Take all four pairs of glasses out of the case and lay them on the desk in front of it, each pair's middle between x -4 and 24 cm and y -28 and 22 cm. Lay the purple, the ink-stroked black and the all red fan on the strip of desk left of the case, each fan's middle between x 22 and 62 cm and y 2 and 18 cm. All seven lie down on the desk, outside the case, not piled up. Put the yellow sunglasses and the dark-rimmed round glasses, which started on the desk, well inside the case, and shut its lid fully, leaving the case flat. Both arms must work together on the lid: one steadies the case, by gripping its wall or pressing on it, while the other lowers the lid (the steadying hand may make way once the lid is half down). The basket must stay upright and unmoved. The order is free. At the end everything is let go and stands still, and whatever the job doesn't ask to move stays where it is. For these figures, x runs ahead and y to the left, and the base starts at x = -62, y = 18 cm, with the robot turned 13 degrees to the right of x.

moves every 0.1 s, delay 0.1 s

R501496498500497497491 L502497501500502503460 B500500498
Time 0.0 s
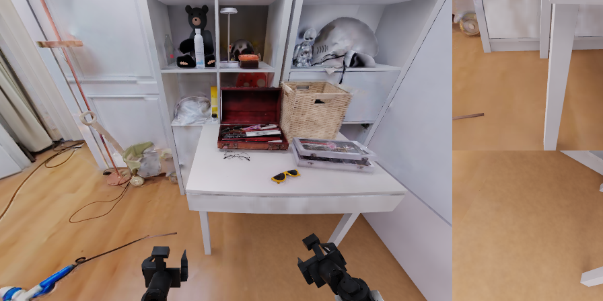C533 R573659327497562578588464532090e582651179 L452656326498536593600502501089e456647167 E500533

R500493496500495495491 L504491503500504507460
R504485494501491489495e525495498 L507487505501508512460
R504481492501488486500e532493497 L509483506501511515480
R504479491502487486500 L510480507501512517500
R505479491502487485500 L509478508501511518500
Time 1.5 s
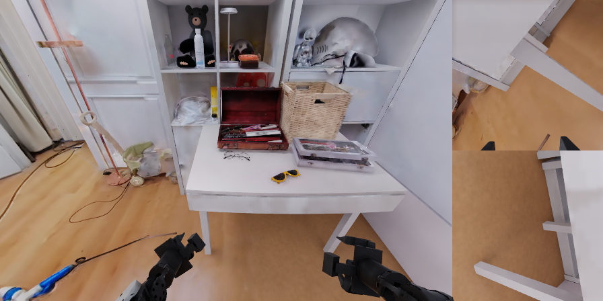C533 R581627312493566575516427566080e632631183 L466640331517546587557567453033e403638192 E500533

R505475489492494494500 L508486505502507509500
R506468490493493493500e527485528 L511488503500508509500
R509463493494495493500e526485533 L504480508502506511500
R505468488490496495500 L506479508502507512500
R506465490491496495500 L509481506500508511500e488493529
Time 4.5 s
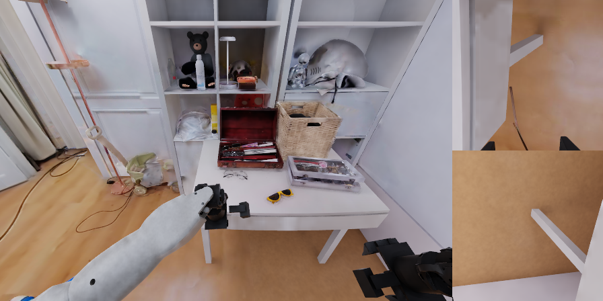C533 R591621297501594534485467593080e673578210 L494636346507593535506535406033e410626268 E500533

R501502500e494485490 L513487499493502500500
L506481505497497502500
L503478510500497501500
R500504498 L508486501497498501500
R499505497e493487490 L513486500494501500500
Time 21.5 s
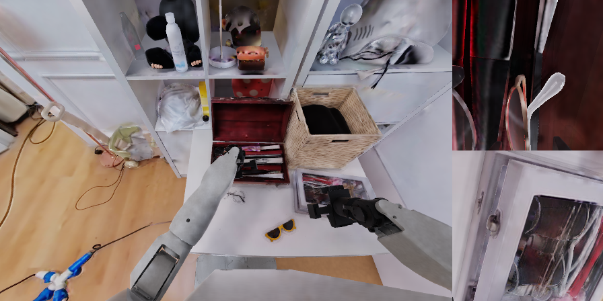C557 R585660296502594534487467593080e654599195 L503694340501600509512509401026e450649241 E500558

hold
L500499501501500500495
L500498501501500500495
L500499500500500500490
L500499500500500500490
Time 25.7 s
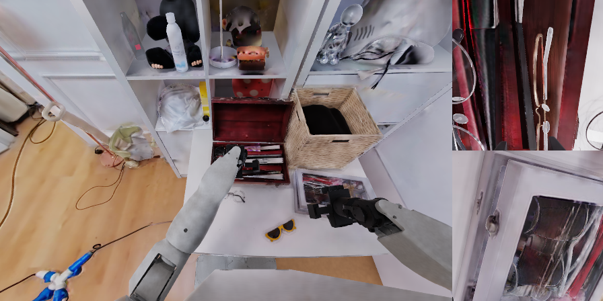C557 R585660296502594534487467593080e654599195 L503679336500599513499513401021e450650238 E500558

L505508505495502500500
L505503507497501499500
L504500506
L504501504498500499500e497496510
L502504502e494496510
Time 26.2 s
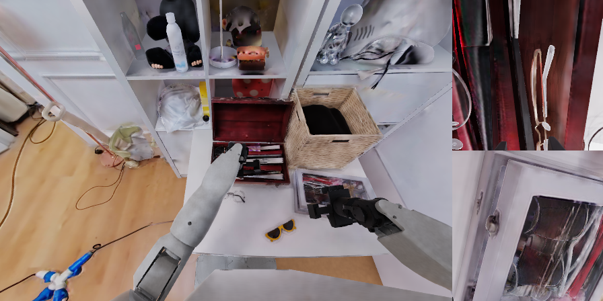C557 R585660296502594534487467593080e654599195 L505684337501600506497506400021e451649241 E500558

L500505503498500501500
L498504503
L500501503
L501498502
L501497501
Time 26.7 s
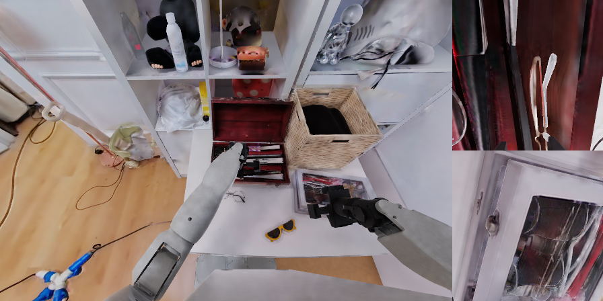C557 R585660296502594534487467593080e654599195 L504686338499600504497504400021e451649243 E500558

L501496501
L502497501
L501498501
L501498501
L500498500
hold
L500501500499500500495
L500504500498500500495
L500505500
L499507499498500500500
L500506498497500500500e492497506
L499507499e491496507
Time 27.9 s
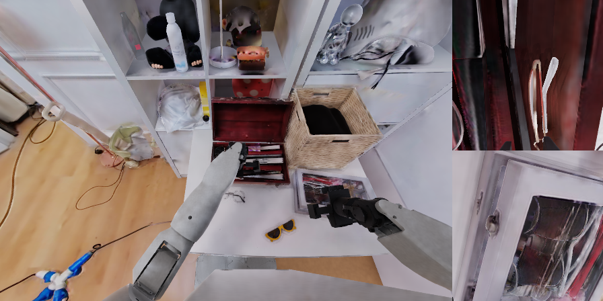C557 R585660296502594534487467593080e654599195 L505688337500600500497500400016e450648244 E500558

L497505501499499501500
L494506502498498501500
L497507500
L499507501498500500500
L500506500e493496507
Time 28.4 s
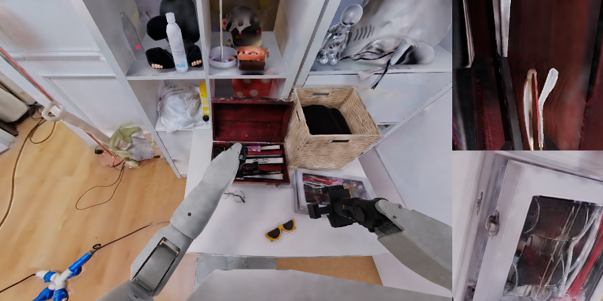C557 R585660296502594534487467593080e654599195 L504692337499600497498497400016e449648246 E500558

L500506500e491496508
L497505501499500501500
L495505503
L498506502
L500506500499500500500
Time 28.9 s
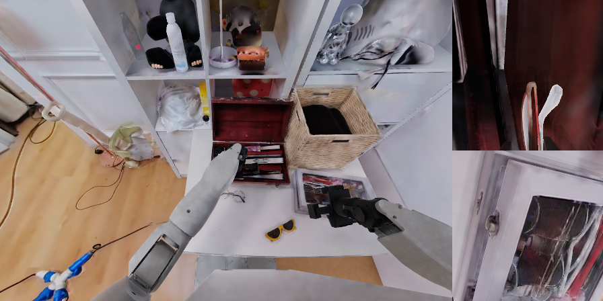C557 R585660296502594534487467593080e654599195 L504695337499600495498495400016e447647248 E500558

L499505500e494497506
L500504500e492496506
L498501501
L495501502
L496501501
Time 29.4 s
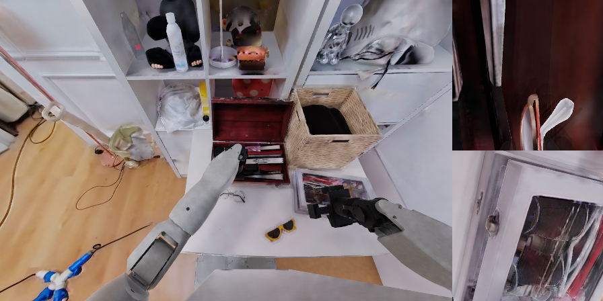C557 R585660296502594534487467593080e654599195 L506696336501600494498494400016e446646249 E500558

L496501501
L496501501
L497501501
L497501501
L497501501
L497500501
L498500501
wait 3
L499500500500500501494
L499500500500500501494
L499500501500500501492
L499500501500500500494
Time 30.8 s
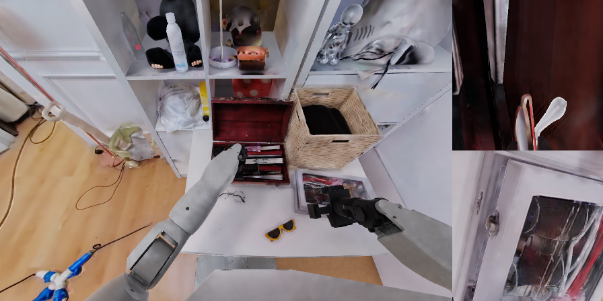C557 R585660296502594534487467593080e654599195 L505696337500600494498494400008e446646250 E500558

L499500501500500500495
L500500500501500500495
L500500500501500500495
L500493502502500500504
L501487503504501500500
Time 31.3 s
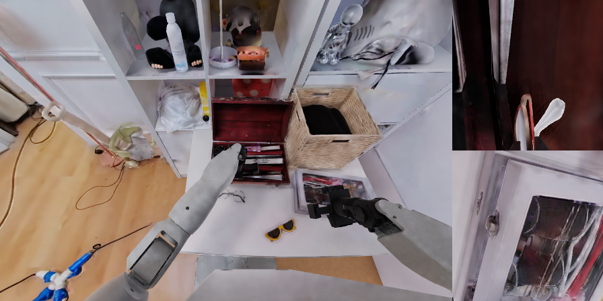C557 R585660296502594534487467593080e654599195 L504696337500600494499494400007e445646249 E500558

L501476503507501500500
L504466502508501499500
L506460500509501498504
L507459497508500497500
L506467495506501498500e489498499
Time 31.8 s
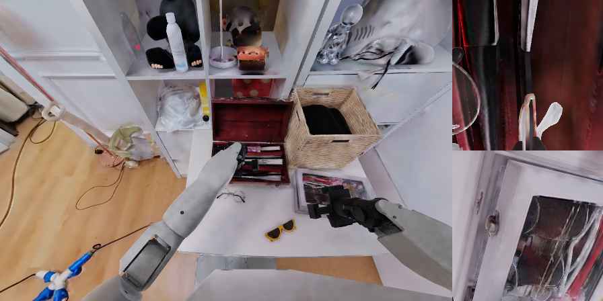C557 R585660296502594534487467593080e654599195 L503683340499600509499509400005e441646249 E500558

L506477494504501498500e492498500
L505488494
L504493496
L506494496
L506494496
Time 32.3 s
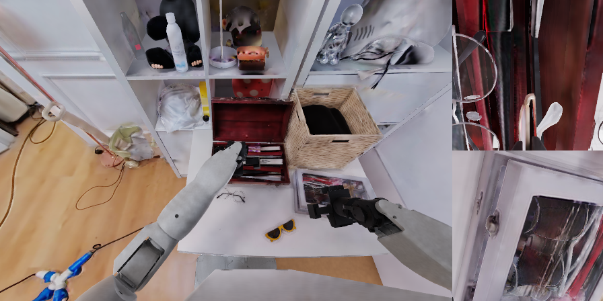C557 R585660296502594534487467593080e654599195 L503678339500599513498513401005e438646248 E500558

L505496497
L503498498
L502499499
L501498499
L501498499
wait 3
L499498494502500500500
L497497487504501500500
L492498475508501500500
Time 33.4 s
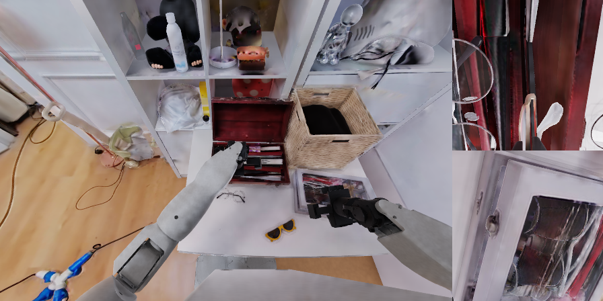C557 R585660296502594534487467593080e654599195 L505676336502599515498515401005e436646244 E500558

L486501467510501501500
L486502465509502501500e486507449
L487506465508502500500e492507444
L489507464510502499500
L490510458510502500500
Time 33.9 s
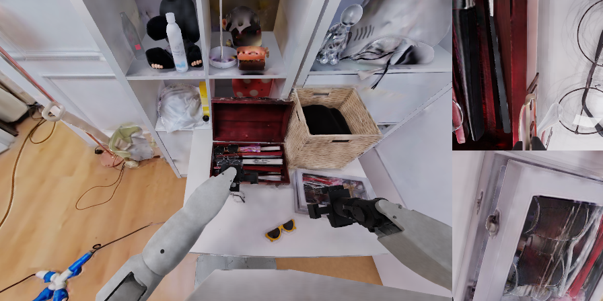C557 R585660296502594534487467593080e654599195 L500676323503594533497533406005e430649224 E500558

L489510468506501501500e495499449
L488511472506501501500e500498447
L492511471509502499500
L493512461510503499500
L491514467505502501500e496489449
